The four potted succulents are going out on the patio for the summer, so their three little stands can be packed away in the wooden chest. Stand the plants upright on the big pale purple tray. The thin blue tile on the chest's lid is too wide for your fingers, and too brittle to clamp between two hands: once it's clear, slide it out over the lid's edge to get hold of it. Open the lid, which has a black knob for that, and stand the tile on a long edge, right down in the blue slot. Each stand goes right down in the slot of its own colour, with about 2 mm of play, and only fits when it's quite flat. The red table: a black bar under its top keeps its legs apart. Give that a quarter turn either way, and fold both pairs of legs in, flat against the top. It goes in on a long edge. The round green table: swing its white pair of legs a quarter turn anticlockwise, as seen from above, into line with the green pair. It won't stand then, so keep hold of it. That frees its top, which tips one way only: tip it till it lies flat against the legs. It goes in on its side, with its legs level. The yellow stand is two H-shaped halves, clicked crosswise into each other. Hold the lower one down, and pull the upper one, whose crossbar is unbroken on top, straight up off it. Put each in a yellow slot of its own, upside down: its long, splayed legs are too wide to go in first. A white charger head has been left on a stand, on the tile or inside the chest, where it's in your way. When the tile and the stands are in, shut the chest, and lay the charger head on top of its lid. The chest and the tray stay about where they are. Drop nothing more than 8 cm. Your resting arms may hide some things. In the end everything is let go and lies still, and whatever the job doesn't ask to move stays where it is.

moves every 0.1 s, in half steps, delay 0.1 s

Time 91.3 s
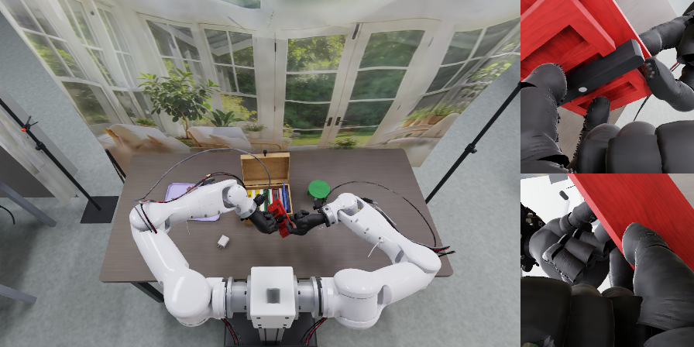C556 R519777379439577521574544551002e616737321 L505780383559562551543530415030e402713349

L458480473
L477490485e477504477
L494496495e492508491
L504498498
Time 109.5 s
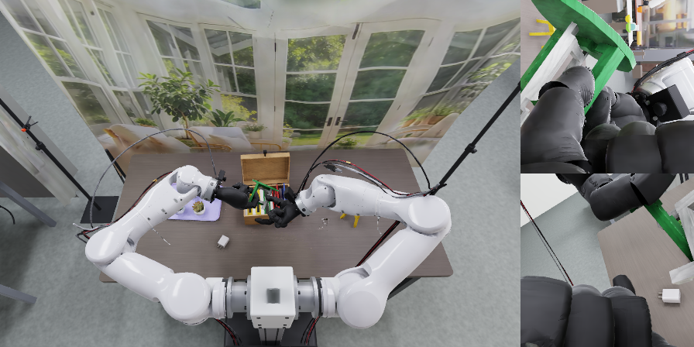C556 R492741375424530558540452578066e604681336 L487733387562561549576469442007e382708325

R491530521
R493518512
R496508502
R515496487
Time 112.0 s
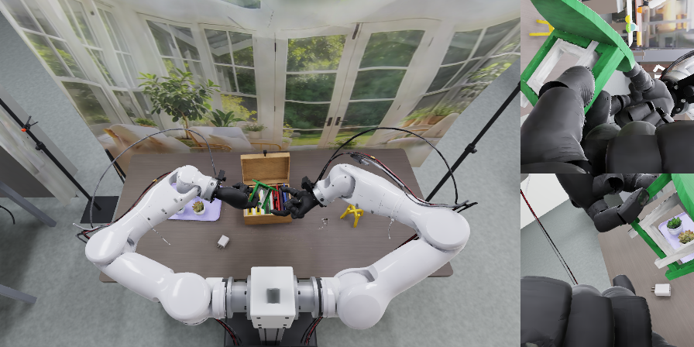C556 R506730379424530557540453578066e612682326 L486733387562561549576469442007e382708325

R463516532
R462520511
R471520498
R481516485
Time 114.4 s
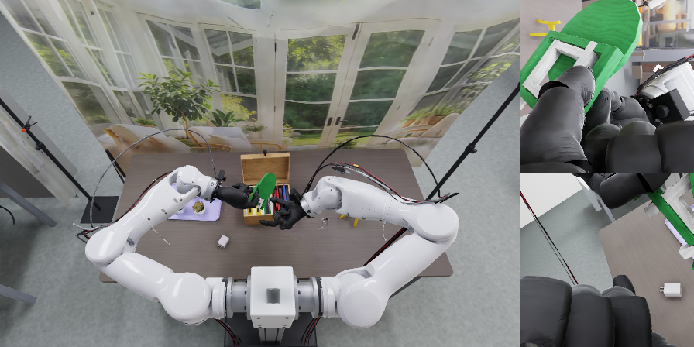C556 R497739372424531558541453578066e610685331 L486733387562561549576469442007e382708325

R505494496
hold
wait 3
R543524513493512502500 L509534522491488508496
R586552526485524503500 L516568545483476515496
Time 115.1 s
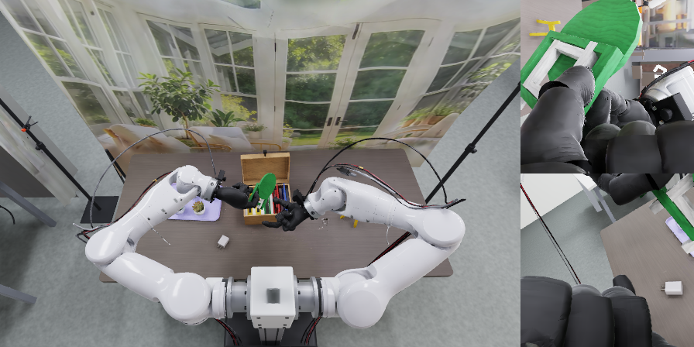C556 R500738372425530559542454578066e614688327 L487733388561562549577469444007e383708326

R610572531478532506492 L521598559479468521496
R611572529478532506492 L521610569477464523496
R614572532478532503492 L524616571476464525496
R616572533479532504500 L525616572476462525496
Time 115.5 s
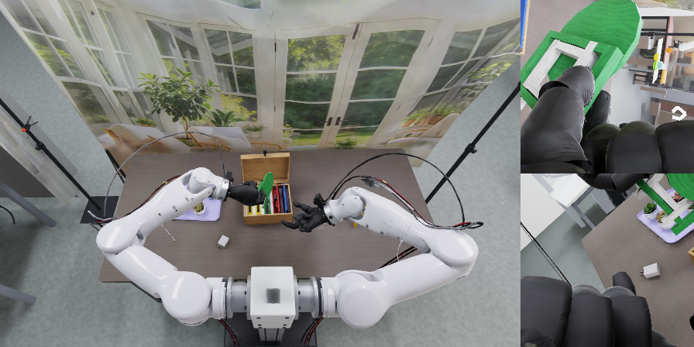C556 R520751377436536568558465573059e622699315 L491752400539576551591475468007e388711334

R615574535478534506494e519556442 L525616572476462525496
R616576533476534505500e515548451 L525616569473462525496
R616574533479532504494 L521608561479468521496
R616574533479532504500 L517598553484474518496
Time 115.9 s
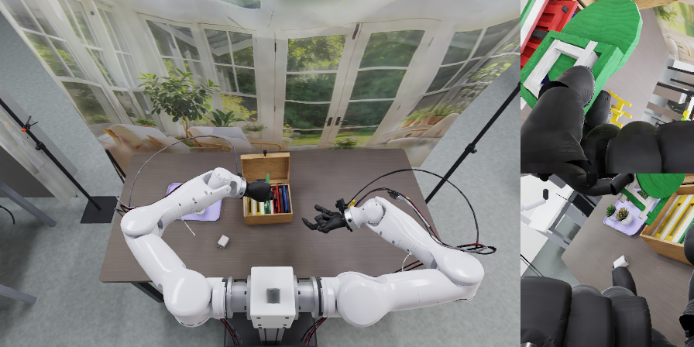C556 R543765384451545575574477563050e626708305 L497774415512589544599488497007e399715346

R617576531478532503495 L506580532489484512496
R618578530478532503500 L500564513495494506496
R617578529479532501494 L495538504e507524500
R615580527477530500500 L497516500e501516498
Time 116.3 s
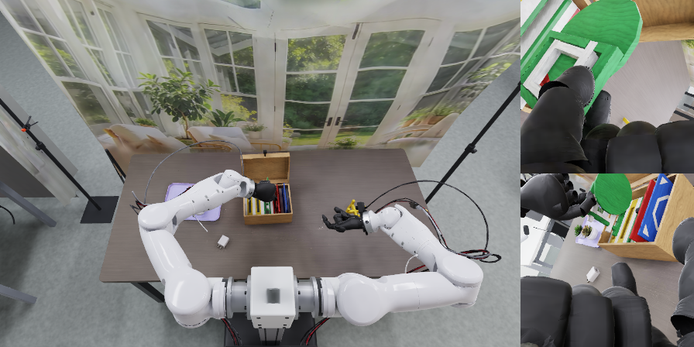C556 R565778390466554577587488547042e626710304 L498788420502592539600495507007e407720351

R614578529479530501494
R617580529479530501500
R610576524477528500495e489520544
R601574519478524499500e487528543
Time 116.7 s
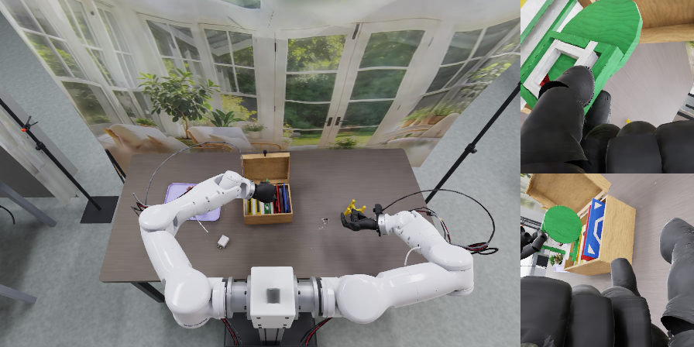C556 R588792397481564574596496528033e625711311 L498789420502592539600495507007e407722351

R590564521484524501500
R584562519484522501500
R550540510488512499500
R517520501
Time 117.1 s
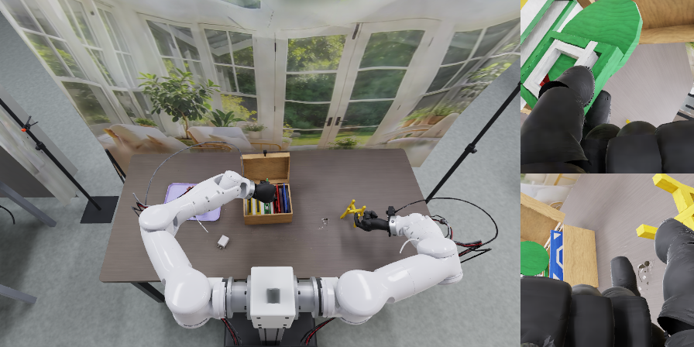C556 R605803401491572569599500512030e622716319 L498789420501592539600495507007e407722351

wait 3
L501504498
L500508497
L500516497
L500524500
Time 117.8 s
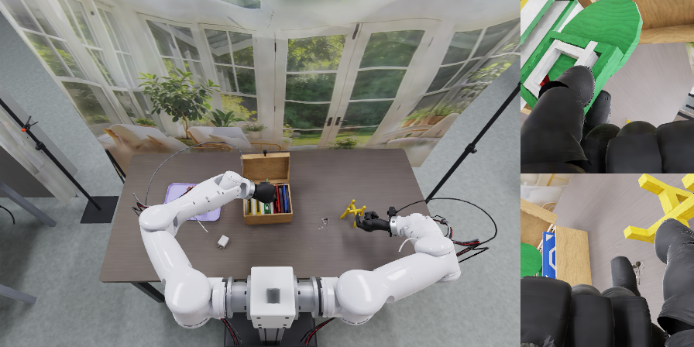C556 R606804401492573568599500512030e621716320 L498790420502592539600495507007e407723351

L501528496507500500496
L503530490514500501496
L503528487512500501496
L498526489509500502496
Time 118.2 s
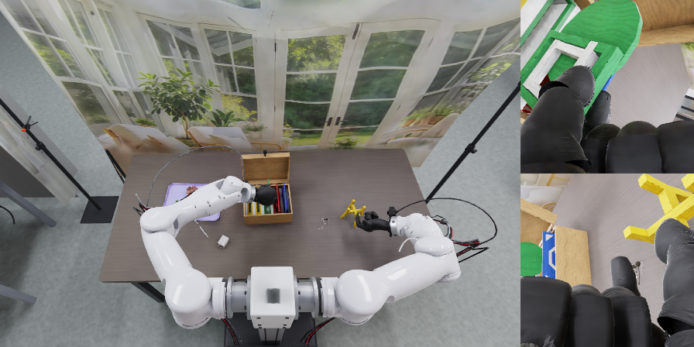C556 R606804401492573568599500512030e621716320 L499794420502589545600495507007e407725351

L496520495
L496518495
L497516498
L496514499
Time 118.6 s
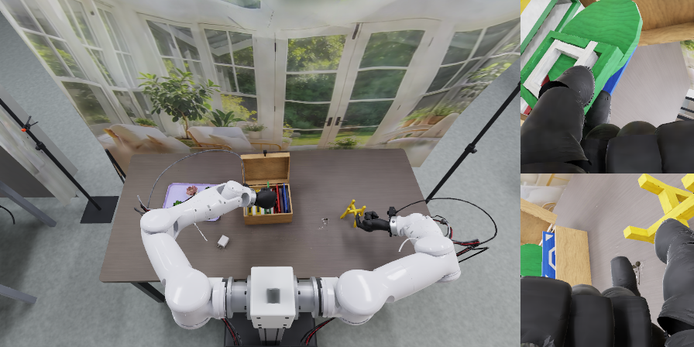C556 R606804401492573568599500512030e621716320 L499797419501588548600495507007e407726350

L494510498
L491506498
L492506497
L494506498
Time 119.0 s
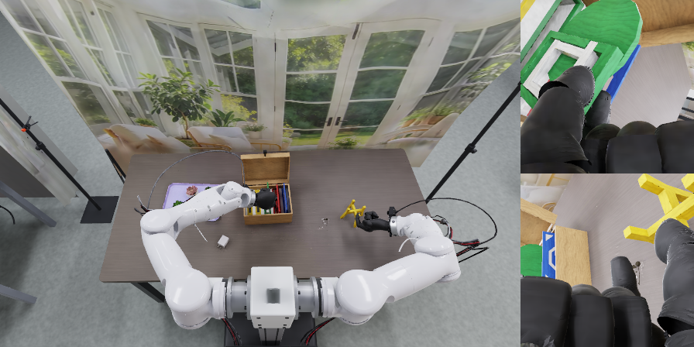C556 R606804401492573568599500512030e621716320 L498798419501588548600495506007e407727350

L498506496
L498506496
L498508499494500501496
L496510505490500500496
L498510509488500499496
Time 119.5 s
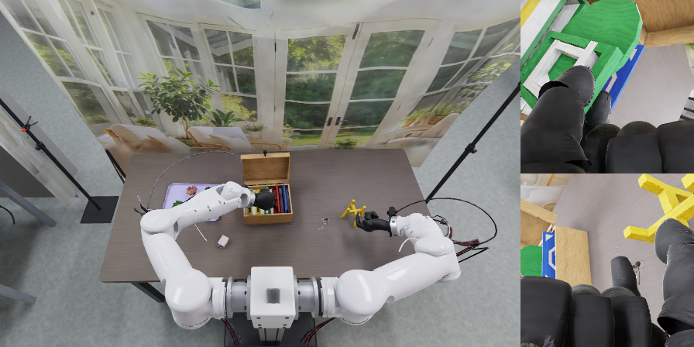C556 R606804401492573568599500512030e621716320 L498799419501589546600495506007e407727350

L500510513487500500496
L501506508494500501496
L498502506
hold
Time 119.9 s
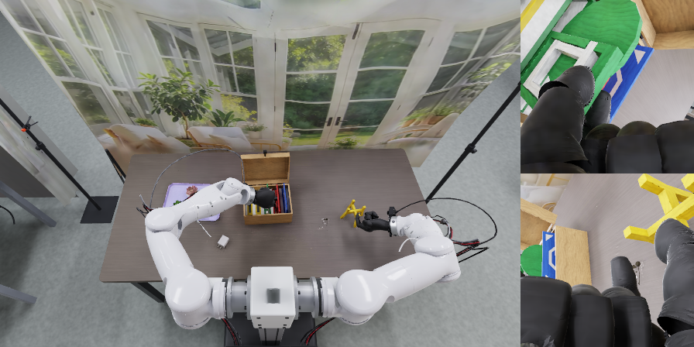C556 R606804401492573568599500512030e621716320 L498801421502591540600495506007e410727352

hold
hold
L498522499497498500496
L500544497
L501556496
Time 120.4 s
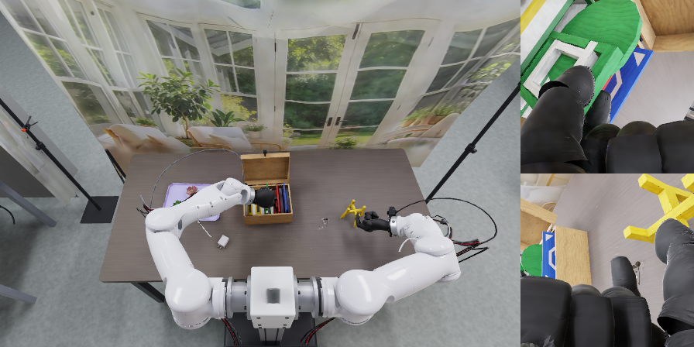C556 R606804401492573568599500512030e621716320 L498803421502591541600495507007e410728352

L502554494
L501540496
L501530496
L500516497498500499517
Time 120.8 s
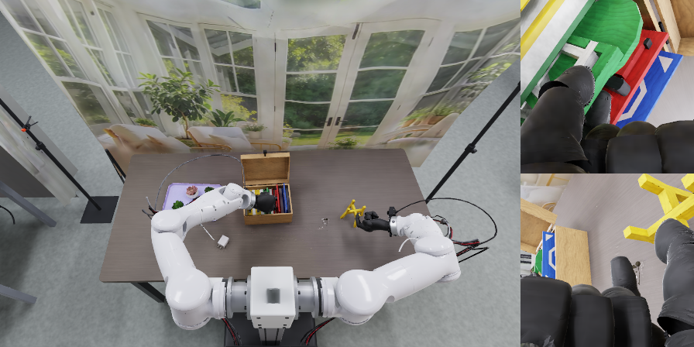C556 R606804401492573568599500512030e621716320 L498811421501592540600495507007e413732352

L501508498498500499517
L500504500500500500510
hold
hold
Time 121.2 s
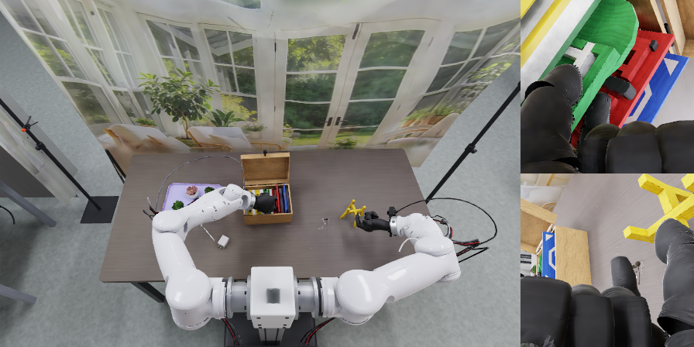C556 R606804401492573568599500512030e621717321 L498813421502592540600495508017e413733352

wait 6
R497532513500498500500
R497564528
R493578515
R498574499
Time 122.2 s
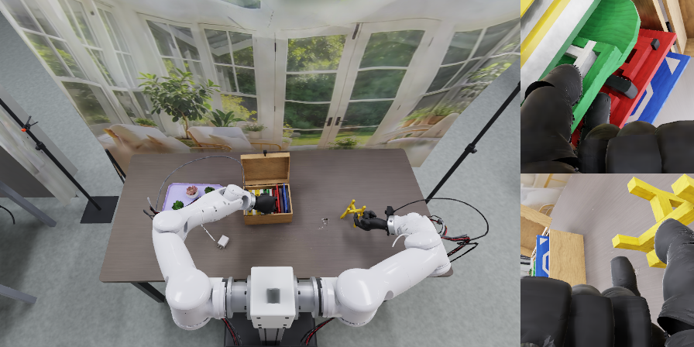C556 R605811405491573568599500513030e617722327 L498813420502592540600495507017e414733352

R502544494
R499518494e495520496
R501500498503498500471e503508492
R503496502502500501471
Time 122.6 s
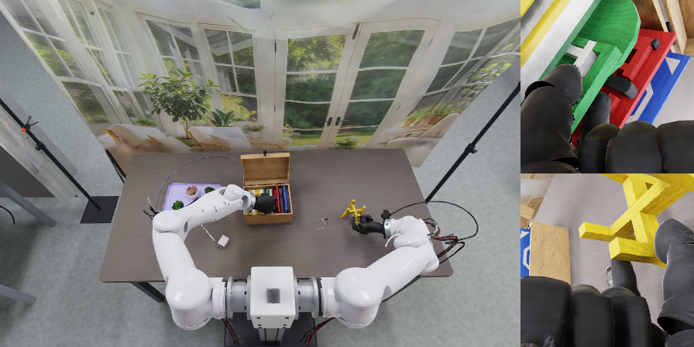C556 R605819404491573567599499514018e614729330 L498813420502592540600495507017e414733352

hold
hold
hold
hold
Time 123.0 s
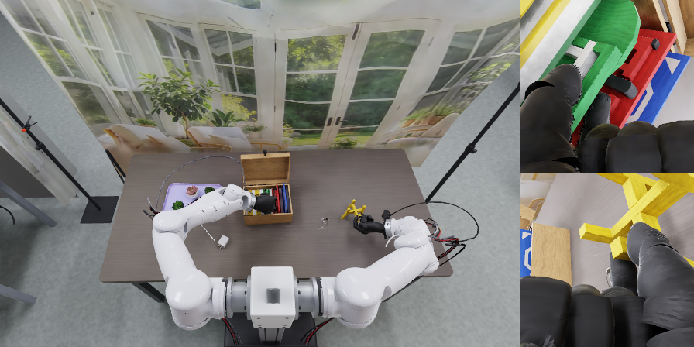C556 R605819404491573568599500514006e614729329 L498813420502592540600495507017e414733352

hold
R500482500
R500466500
R502458501
R502462501
R500478500
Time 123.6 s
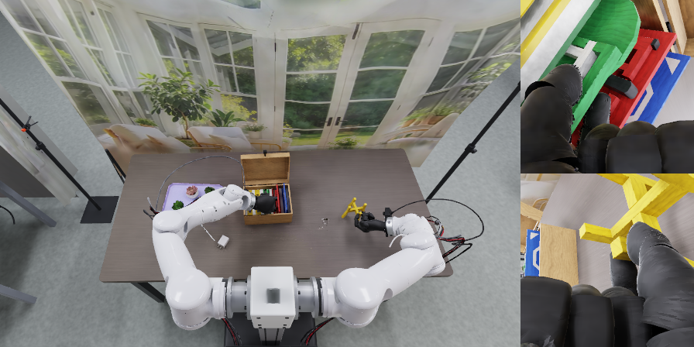C556 R605813404491573567599499514006e617725327 L498813420502592540600495507017e414733352

R500490503e507498488
R500500500
hold
hold
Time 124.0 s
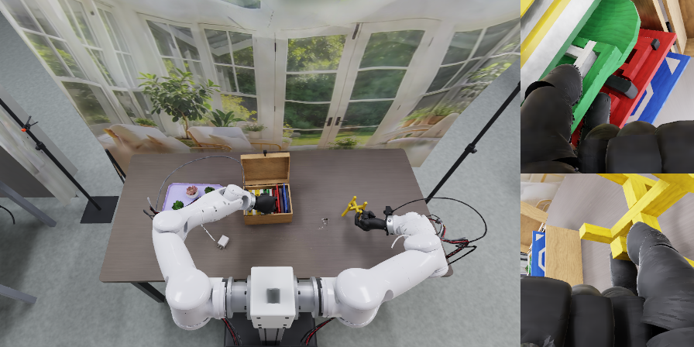C556 R605811405491573568599500514006e618724325 L498813420502592540600495507018e413733352

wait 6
R461500482500492500498 L500470500
R423500466500482500498 L500440500
R387496454500474503498 L503414500500504500500
R375494450500470503498 L505408496501506498500
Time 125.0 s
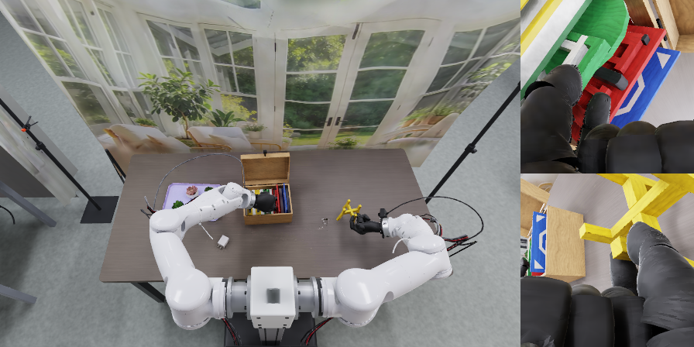C556 R596812400486573566597498522006e619721323 L498807419501592539600496507018e411730352

R369494448500468503498 L526408459500526500500
R369494448500468503498e504500488 L541412423499546502500
R369496448500470503498e503506492 L556440400498562503506
R368494449502470504498 L557474390498566506506
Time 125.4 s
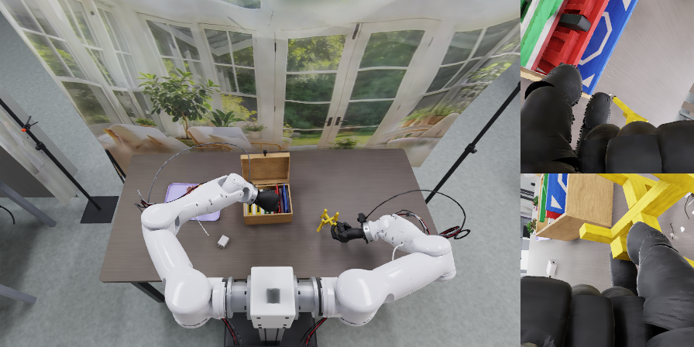C556 R571812389472574562590498543006e620719322 L504790409510593536599496483019e410721353

R368496445500468503498 L557512385497566508505
R366496445500468503498 L558532388496566505500
R376498451500472503498 L544562416496550505500
R385504453499474502498 L531584440496534505500
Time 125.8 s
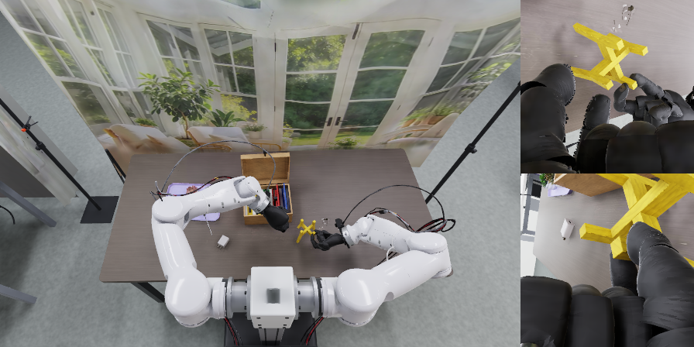C556 R546812379459573555579498561006e618720325 L516793387522594528581499441024e418719357

R430524469499482502498 L516578459498522503500
R465538483499490502498e481534521 L512560471498516503500
R494538495e490528507 L504528488499506502500
R494524498 L501508496
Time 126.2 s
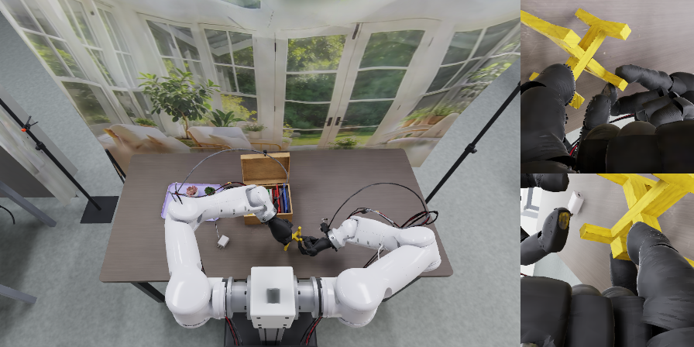C556 R535817374454573550572499569006e615724331 L519806379524594523571500429024e426723360

R496510499
R496502499
hold
hold
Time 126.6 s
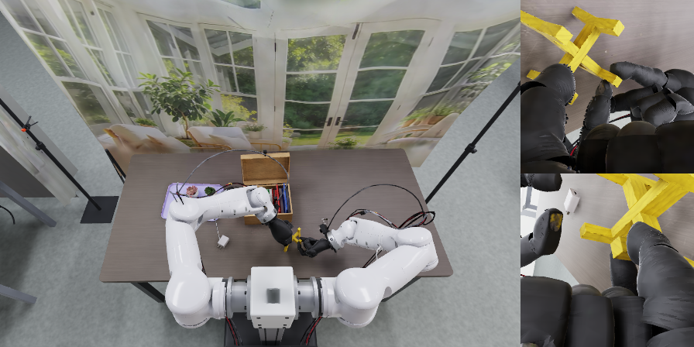C556 R534819374453573550572499569006e614726331 L519807379523595523571500429024e427724360

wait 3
L500524480
L499548462
L497560465
L498558483
L501534498
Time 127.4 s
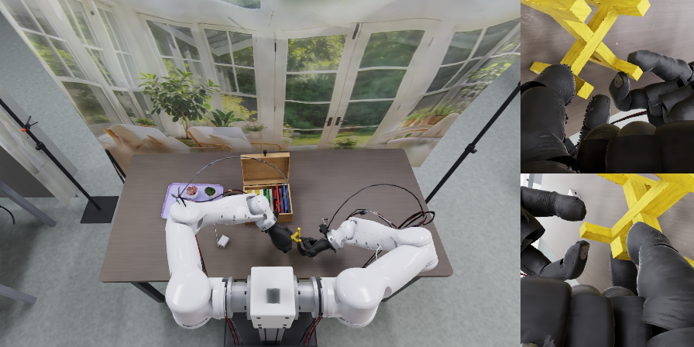C556 R534819374453573550572499569006e614726331 L519815374524594523571499429024e426728359

L501514498
L502502501500500500475
L502500501500500500475
hold
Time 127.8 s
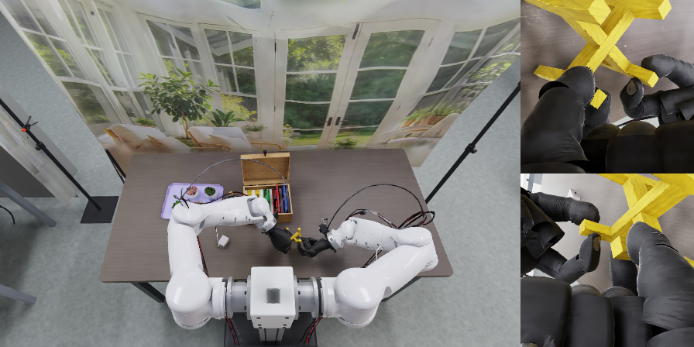C556 R534819374453573550572499569006e614726331 L519818374523595523571499430007e428730358

hold
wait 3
R500506500
R500512500
R500510500
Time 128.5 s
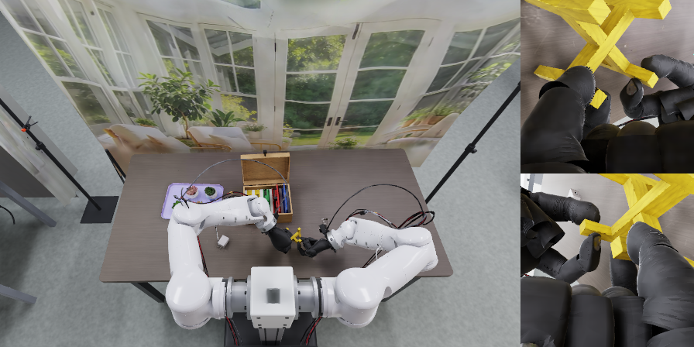C556 R534819374453573550572499569006e614726332 L519818374523595523571499430007e428730358

R501510498
R503510500 L501490498
R503508500 L501482498
R504508498 L501476498
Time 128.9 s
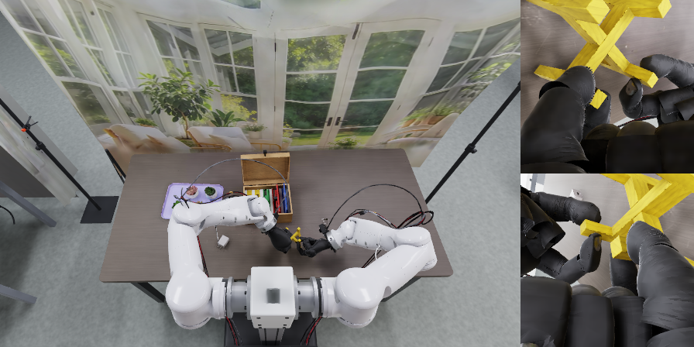C556 R533819374452572550572500569005e613726332 L519817374523595523571500430007e427729358

R504508498 L501472498
R504508498 L501456498
R504508498 L500444500
R504508498 L498432503
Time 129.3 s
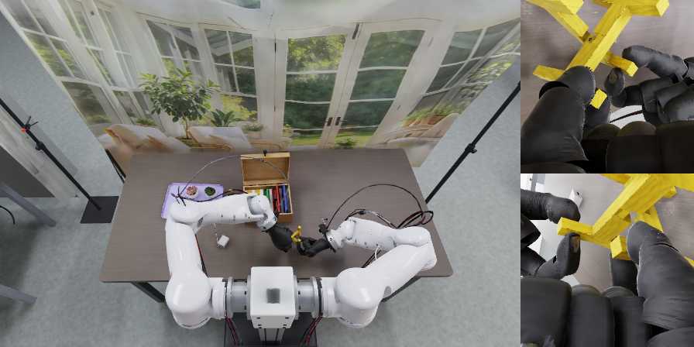C556 R533819374452572550572500570005e613727332 L519811373523595522571499429007e426726359

R504508498 L498428503
R506508499 L498434503
R506508499 L499442502
R504508498 L499466502
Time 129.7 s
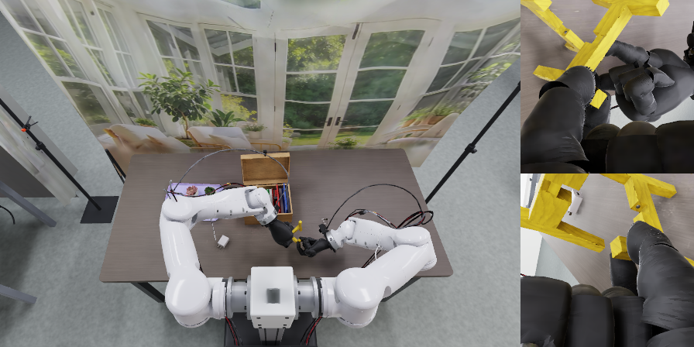C556 R533819374452572550572500569005e613727332 L519798374523595523571500429007e422720359

R504508498 L499486502
R507508498 L497498500
R507508498
R504508498 L497498500
R504508498 L497498500
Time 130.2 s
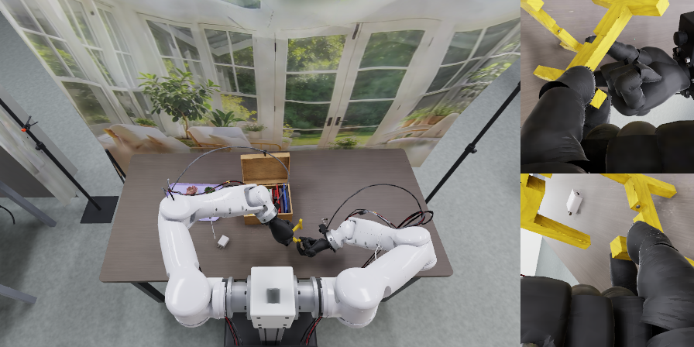C556 R533819374452572550572500569005e613727332 L519796374523594523571500429007e421718359

R507508498
R507508498
R504508498
R504508498
R507508498
R507508498
R504508498
R504504498 L465484519518508493497
R507500498 L431468538535518484497
R507502498500502497514 L398458555549522479497
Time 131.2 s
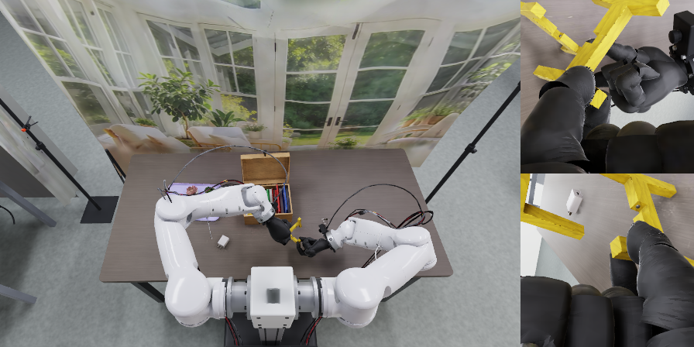C556 R533819374452572550572500569005e613727332 L515793376529591530568503426007e417716357

R506502499500502500507 L388454558554526478497
R504502501500502500507 L382450559557526478497
L385450558555526477497
R503500502500500500515 L388454555553524477497
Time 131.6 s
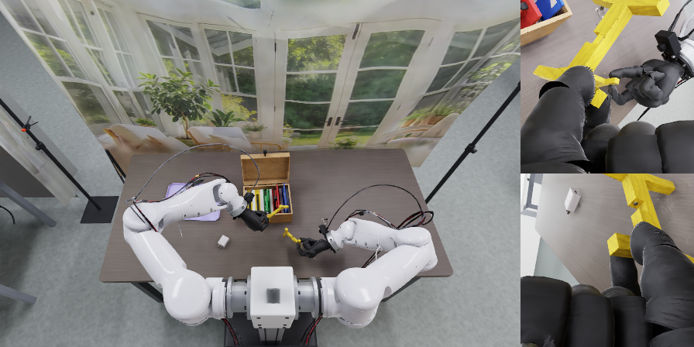C556 R533819373453573550572499569009e613726332 L493783389551567554555524420007e398710345

R503500502500500500514 L392456556551524479497
R503476502500500500508 L412464549541518483497
R502450501 L430472542533512487497
R497442508500512507500 L465484523518506493497
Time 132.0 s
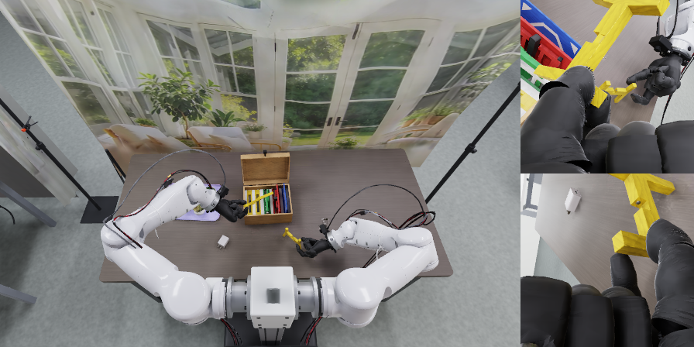C556 R534817373453573549572499569023e614725330 L474774398568539562545543422007e387709334

R493446512498524516500 L486498509
R488460516494542528500
R484472521491554538500
R485482513487558543500
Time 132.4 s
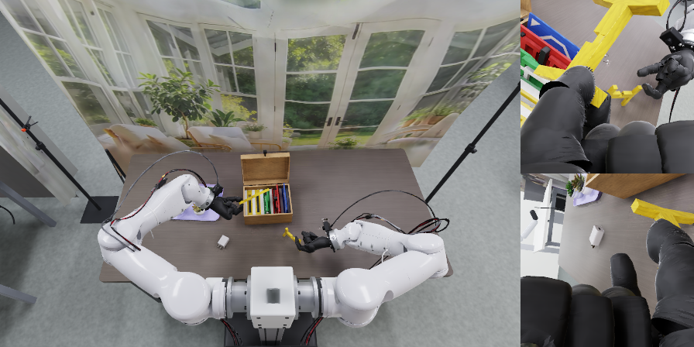C556 R532807377455568559585513550023e618724325 L471773400570535563545546424007e386709332

R485484513486560542500
R482484514481560541500
R480482513480558543500e496542482
R476480512476558542500e492546484
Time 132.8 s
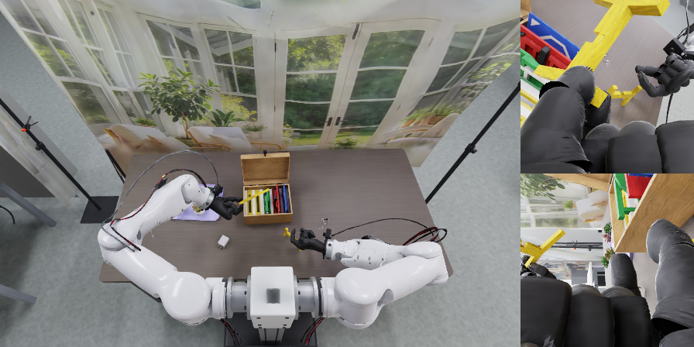C556 R530803383465562570590542507023e619729321 L471773400570535563545546424007e386709332

R476480515473558542500
R472476514472554544500
R472476517470554543500
R471476518467552543500
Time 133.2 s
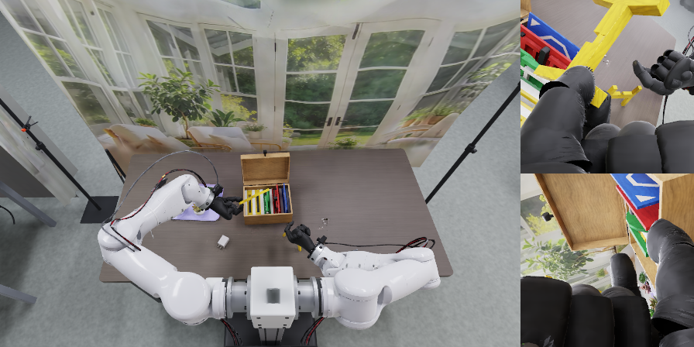C556 R528800387478568570568563461023e616738320 L471773400570535563546546424007e386709332

R469474517467552543500e470560493
R470472520464550543500e467564487
R474472521462550546500
R475468523462546546500
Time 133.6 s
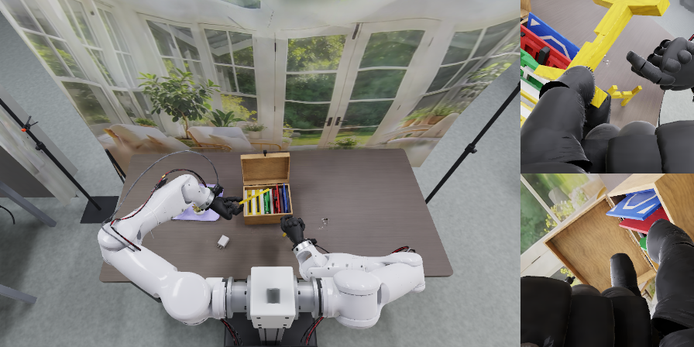C556 R524796391482579559526561426023e610748320 L471773400570535563545546424007e386709332

R471466525462544546500e452552506
R474464528459542547500e452554501
R477468527455540549500
R480464530456536552500
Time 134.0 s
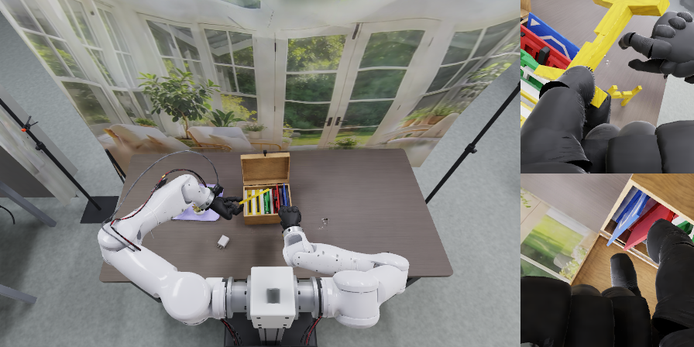C556 R521792395472587539483536408023e601758322 L471773400570535563545546424007e386709332

R479462534457532553500e452534511
R482460537456530552500e446540502
R486470532452528554500
R489470534453526555500
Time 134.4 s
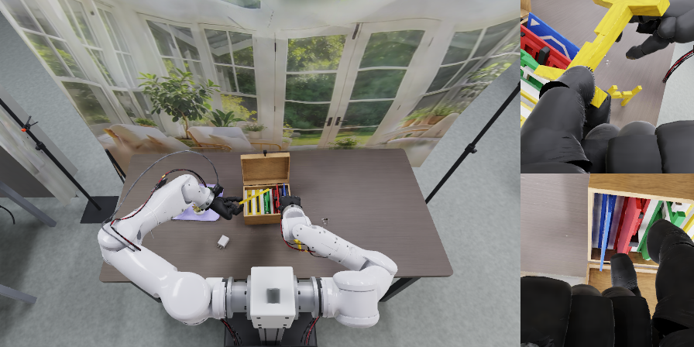C556 R516787400447583517458492410023e591764325 L471773400570535563545546424007e386709332

R490470536453524555500e440530507
R490470536455520556500e432530506
R486476532452518559500
R492478534452518559500
